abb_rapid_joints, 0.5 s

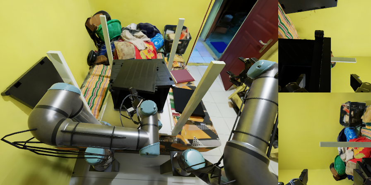R joints -122 -76 -84 -200 220 -269, 410 -474 627, 95 31 1, 1 0 -100, 88. L joints 0 -100 109 -20 -33 -81, 358 116 407, 84 53 -11, 9 6 99, 87. Camera -117 41 974, 64 1 -77, 5 -100 2
T_ROB_R: MoveAbsJ [-122.0,-76.0,-83.6,-199.8,220.1,-269.3], vmax, fine, tool0;
T_ROB_R: g_MoveTo 87.6;
T_ROB_L: MoveAbsJ [-0.4,-100.5,108.9,-19.8,-32.6,-80.7], vmax, fine, tool0;
T_ROB_L: g_MoveTo 87.1;

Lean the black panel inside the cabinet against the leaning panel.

T_ROB_R: g_MoveTo 87.4;
T_ROB_L: MoveAbsJ [-4.4,-98.0,110.1,-16.6,-27.6,-85.2], vmax, fine, tool0;
T_ROB_L: g_MoveTo 87.6;
